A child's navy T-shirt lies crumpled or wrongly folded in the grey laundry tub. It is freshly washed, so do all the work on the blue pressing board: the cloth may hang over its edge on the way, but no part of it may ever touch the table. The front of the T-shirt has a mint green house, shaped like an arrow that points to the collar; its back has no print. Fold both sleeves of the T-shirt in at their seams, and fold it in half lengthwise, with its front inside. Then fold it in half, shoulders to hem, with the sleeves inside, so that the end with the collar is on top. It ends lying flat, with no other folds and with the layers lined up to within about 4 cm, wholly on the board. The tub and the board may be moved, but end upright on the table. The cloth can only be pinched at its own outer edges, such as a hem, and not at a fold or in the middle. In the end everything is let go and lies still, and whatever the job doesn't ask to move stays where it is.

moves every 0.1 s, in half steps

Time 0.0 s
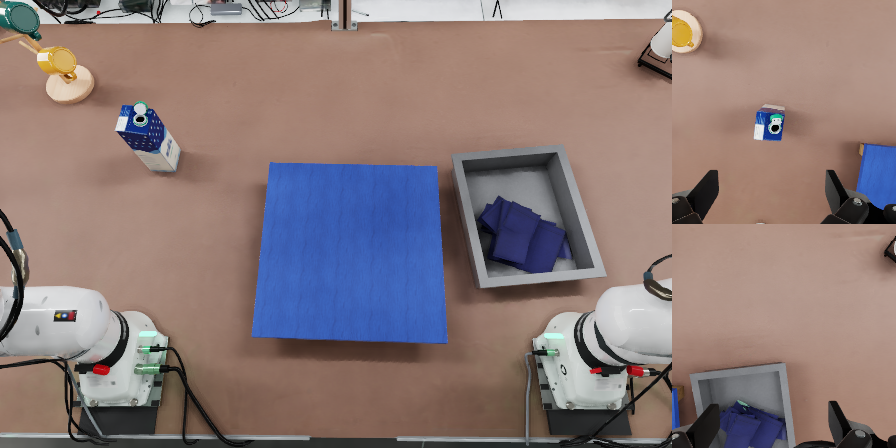C568 R640643418501600500600499500089e633592300 L379632410502600503600498507089e369590295

R498538468500480500493
R496576434500460500493
R491610404500442500486
R489624376502436500493
R489624360504432502486
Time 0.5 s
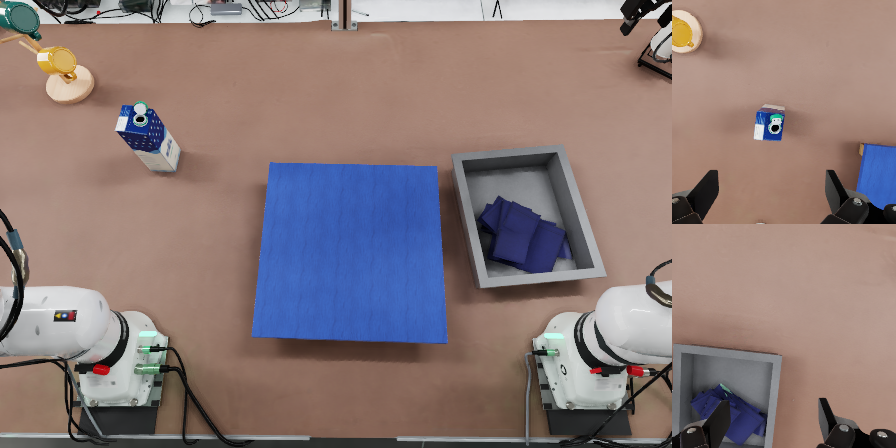C568 R640659409501600497596500527075e632591292 L379632410502600503600498507089e369590295

R487620354506432502493
R487618354506432502486
R483618358506432504493
R483620362506432504486
R483620368508432504492
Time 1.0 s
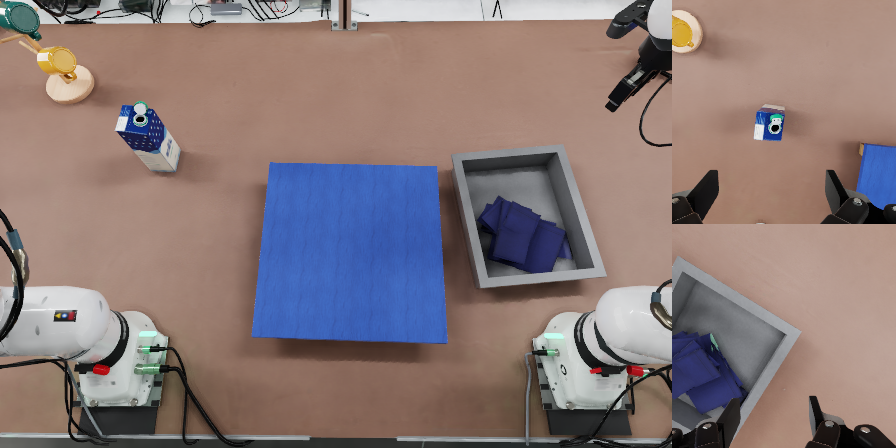C568 R639683387501600496576501565057e631589272 L379632410502600503600498507089e369590295

R483618370508432504486
R485618372508430502492
R485616374508430502486
R487614376508430500493
R489614378508430500486
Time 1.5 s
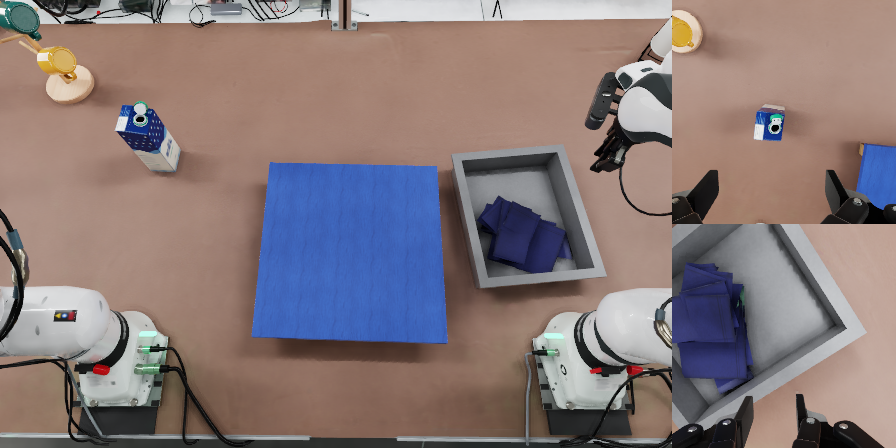C568 R637705367500600496546504589039e632590260 L379632410502600503600498507089e369590295

R489614378508428500493
R491576414508448502493
R494536448510470502500
R496502480510486500500
R498486498510492500500
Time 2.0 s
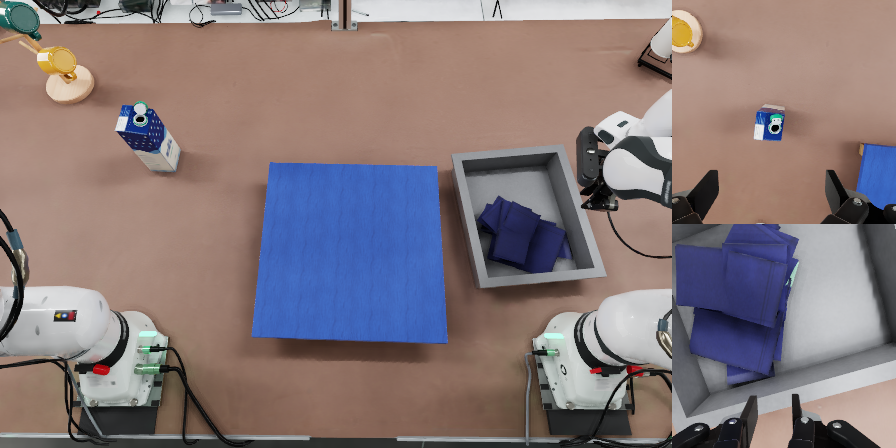C568 R635721352500600496519504598032e634592252 L379632410502600503600498507089e369590295

R498484502508494500500
R498488502508494500500
R498490500506496500500
R498494498
R498498496
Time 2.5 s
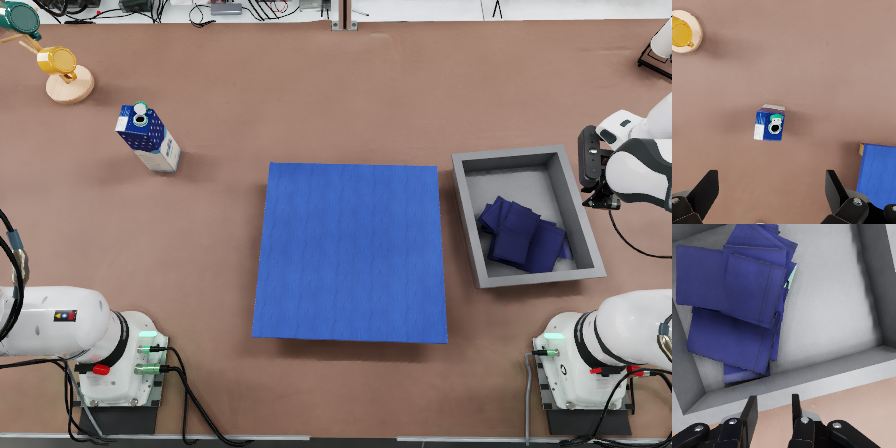C568 R635719353500600499516501599032e635593249 L379632410502600503600498507089e369590295

hold
hold
hold
hold
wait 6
R472524504504512516500
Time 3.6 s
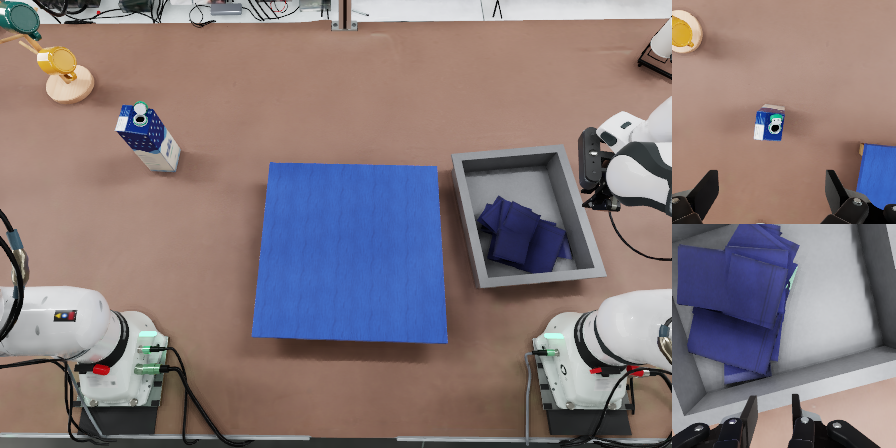C568 R635719352500600500516500599032e635594248 L379632410502600503600498507089e369590295

R444548506510524534500
R416572505514534550500
R404588501514536556500
R408592499510534552500
R418592505510532546500e441466640
